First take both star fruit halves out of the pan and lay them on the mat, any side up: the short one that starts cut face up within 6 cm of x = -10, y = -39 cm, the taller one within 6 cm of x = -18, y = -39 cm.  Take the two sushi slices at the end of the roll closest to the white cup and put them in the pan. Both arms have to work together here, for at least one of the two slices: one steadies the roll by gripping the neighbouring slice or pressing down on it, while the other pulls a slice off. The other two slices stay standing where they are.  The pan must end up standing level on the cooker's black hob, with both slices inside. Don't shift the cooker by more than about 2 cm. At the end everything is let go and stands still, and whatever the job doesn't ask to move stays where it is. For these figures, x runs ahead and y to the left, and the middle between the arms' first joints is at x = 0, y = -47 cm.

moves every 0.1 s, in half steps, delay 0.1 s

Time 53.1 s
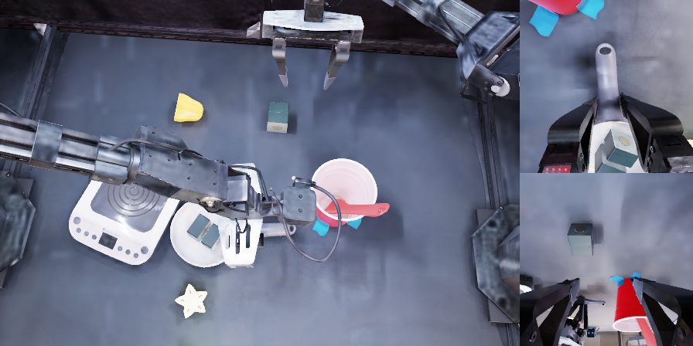C567 R521662357499591458400502507060 L501685301525597499500499400027

L502446498
L510422497
L510406499500500494490
L508402502500500492490
L508426502500500492490
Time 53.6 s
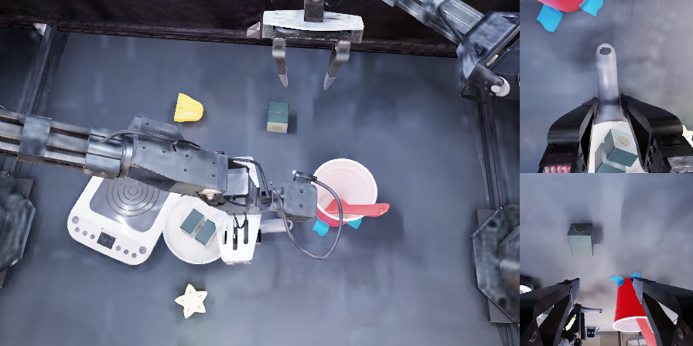C567 R521662357499591458400502507060 L499678301522598499500499400027

L510448501500500492490
L512466501500500492490
L512468499500500492490
L512468499500500492490
L512468499500500492490
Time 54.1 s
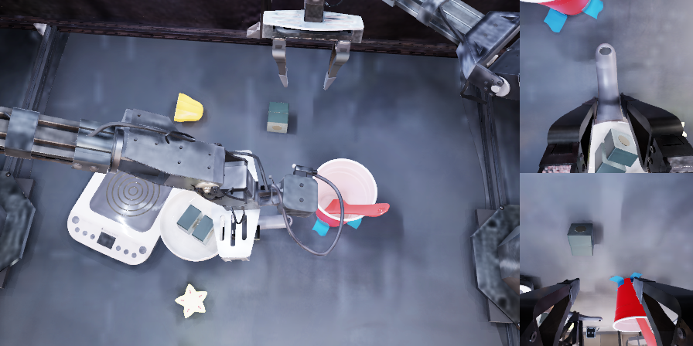C567 R521662357499591458400502507060 L499673301522597499500499400027

L510476499500500494490
L506486502
L502494500
hold
hold
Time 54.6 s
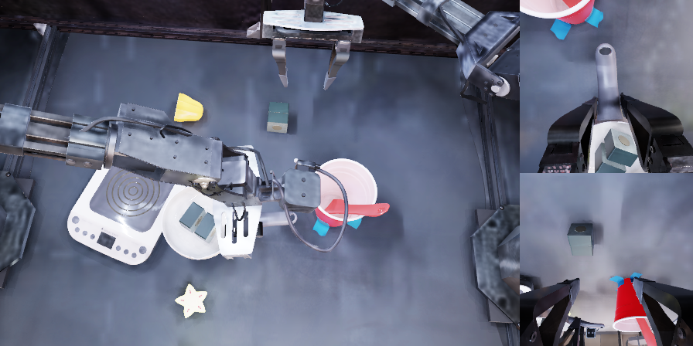C567 R521662357498591458400502507060 L500670301525597499500499400027

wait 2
L475500516
L450500529
L430504538
L422508541
L420510539
L420512537
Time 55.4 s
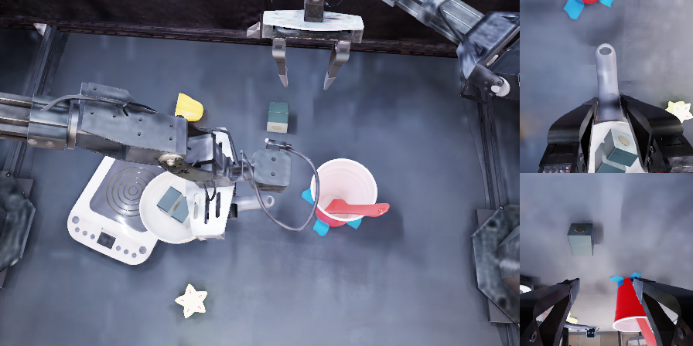C567 R521662357498591458400502507060 L490668308527596499501499400027

L422514537
L426516533
L441516524
L453526517
L461534512
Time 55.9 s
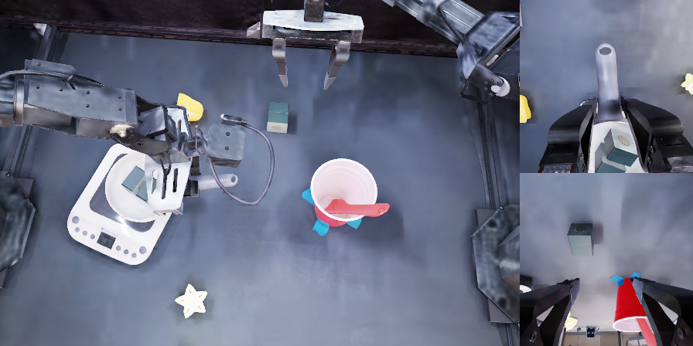C567 R521662357499591458400502507060 L477667315527596500501499400027

L464538508
L470534508
L474532506
L480532503
L484534499
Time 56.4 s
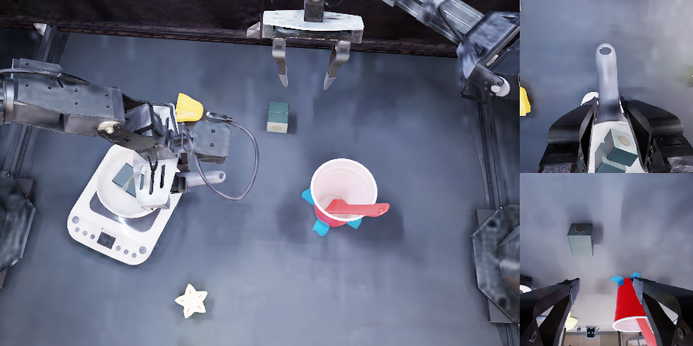C567 R521662357498591458400502507060 L473671318528596500501499400027

L488534497
L488538495498502506490
L488538495498502506490
L486536497498502508490
L486532497498502508490
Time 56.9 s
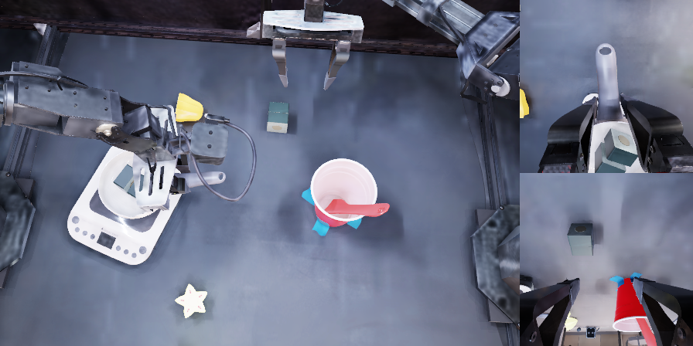C567 R521662357498591458400502507060 L473672318530596500501500400027

L484530497499502510490
L486530497499502510490
L484530497499500510490
L488524497498500508490
L492514496
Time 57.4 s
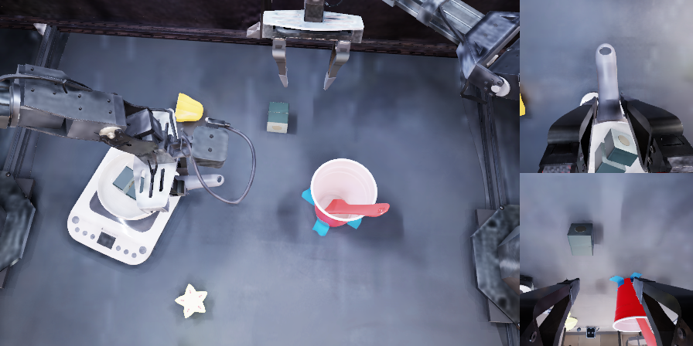C567 R521662357498591458400502507060 L472675318526596499500499400027

L496508496
hold
hold
L500502498500500500530
L500502498500500500530
L500500500500500500525
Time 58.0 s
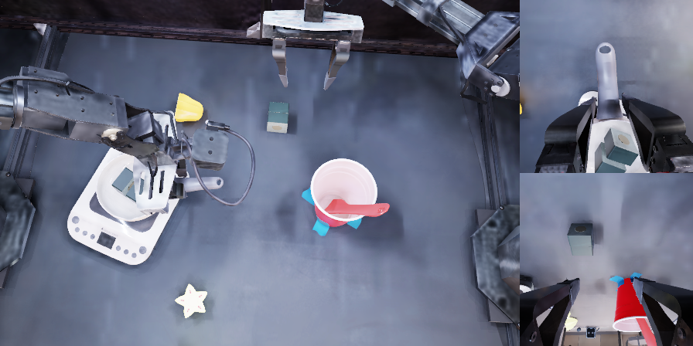C567 R521662357498591458400502507060 L471676317525597499500499400040

L500498500500500500506
hold
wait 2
L502452500
L502406500
L508366502
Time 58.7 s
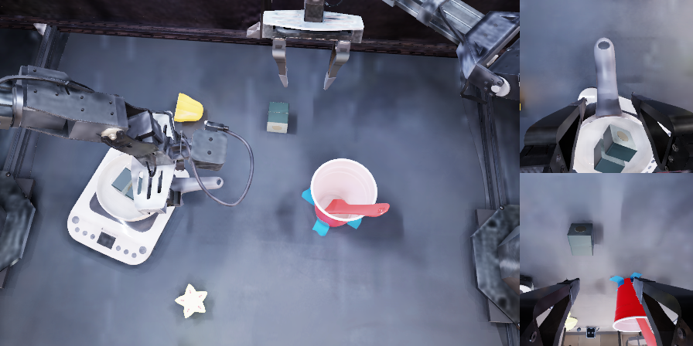C567 R521662357498591458400502507060 L470674317523597499500498400055

L510354501502500494500
L508398502502500494500
L506444502502502494500
L508474502
L508480502
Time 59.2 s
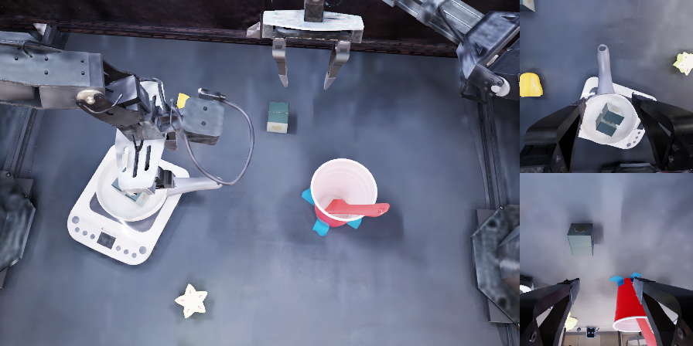C567 R521662357498591458400502507060 L470656317523597499500498400055

L508480502
L508482502
L508486502
L504492502
hold
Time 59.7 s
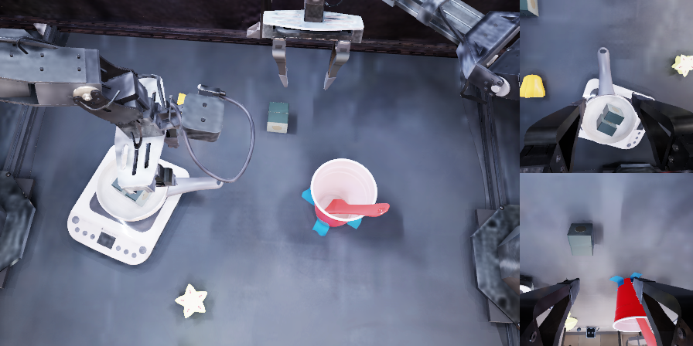C567 R521662357498591458400502507060 L471654317525597499500499400055

hold
hold
hold
hold
hold
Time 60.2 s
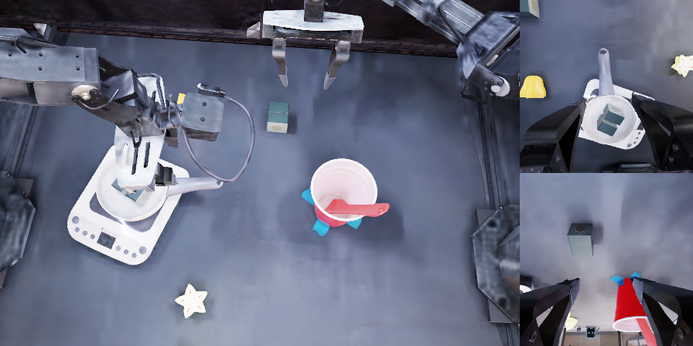C567 R521662357498591458400502507060 L471653317525597499500499400055

hold
hold
hold
hold
hold
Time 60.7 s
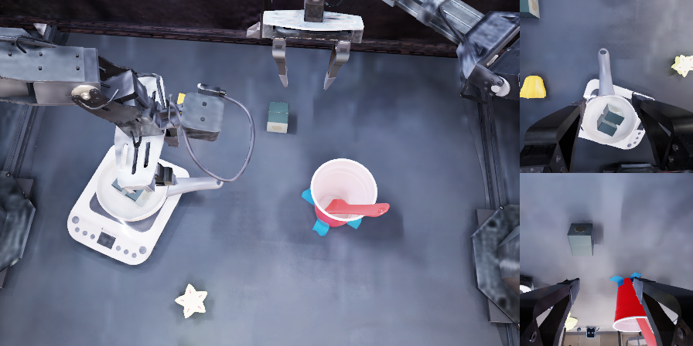C567 R521662357498591458400502507060 L471653317526597499500499400055

hold
hold
hold
hold
hold
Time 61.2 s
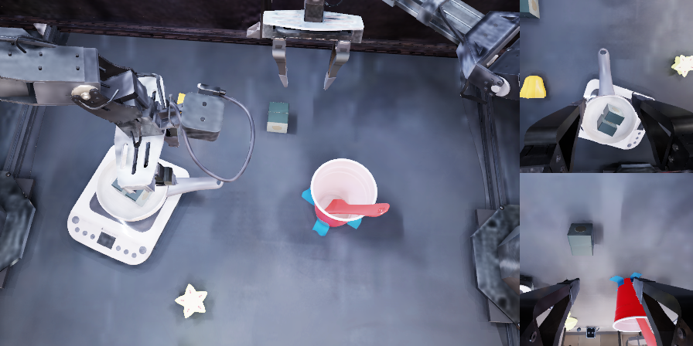C567 R521662357498591458400502507060 L471653317526597499500499400055

done
